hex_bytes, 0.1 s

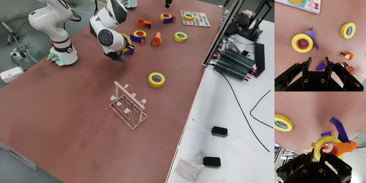R -24 626 830, 23 67 71, -91 -11 40, 27. L 339 709 1586, -15 94 -31, 8 -30 -95, 61. Camera 873, 5 80 60, 100 -6 0

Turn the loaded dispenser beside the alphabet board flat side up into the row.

94382575D8178D1870FFB83E6E082A8EB80E9F2527
